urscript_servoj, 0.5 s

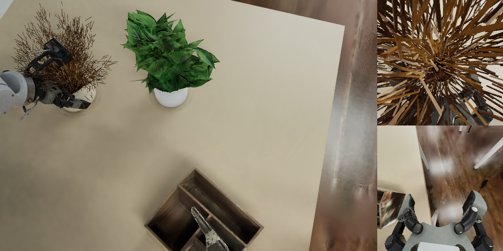R joints -88 -80 93 -125 -76 -3 64, 462 -244 193, 81 13 -58, 14 -99 -3, 121. L joints 72 -49 -100 -59 57 -36 -37, 476 566 53, 66 -10 -74, -14 -99 1, 119. Camera 236 7 905, 36 27 -90, 60 -80 0
servoj([-1.5347, -1.3919, 1.6244, -2.1897, -1.3224, -0.0480, 1.1105]) # right
rq_move(0) # right
servoj([1.2614, -0.8608, -1.7486, -1.0235, 0.9909, -0.6248, -0.6445]) # left
rq_move(3) # left

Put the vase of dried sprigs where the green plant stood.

servoj([1.2652, -0.8625, -1.7501, -1.0256, 0.9950, -0.6265, -0.6334]) # left
rq_move(89) # left
